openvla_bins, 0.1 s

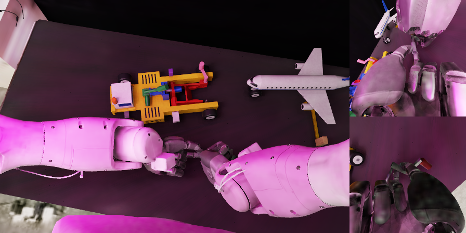R 157 118 750, 48 -26 84, 88 15 -46, 12, tips -43 -86 195, -42 -106 195, -26 -78 97, -6 -81 91, 13 -87 80. L 73 100 734, 99 7 12, -14 64 76, 9, tips -45 89 189, -46 106 189, -28 80 95, -8 83 91, 11 89 80. Camera 802, 0 -30 -95

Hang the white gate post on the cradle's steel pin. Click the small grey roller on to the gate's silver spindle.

128 128 128 128 128 128 0 128 128 128 128 128 128 128 128 128 128 128 128 128 128 128 129 128 128 128 128 128 0 128 128 128 128 128 128 128 128 128 128 128 128 128 128 128
